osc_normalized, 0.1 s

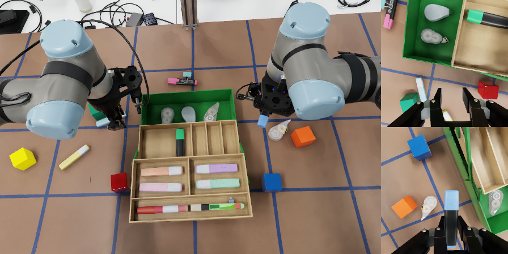R 521 -221 158, 0 0 -100, 36 93 -1, 25. L 493 199 172, -1 0 -100, -97 -24 0, 39. Camera 183 -30 793, 41 4 -91, -1 -100 -5

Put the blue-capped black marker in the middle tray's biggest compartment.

[-0.042, 0.170, 0.005, 0.000, -0.003, 0.058, 0.99, 0.094, 0.077, -0.083, -0.002, -0.002, 0.037, 0.12]
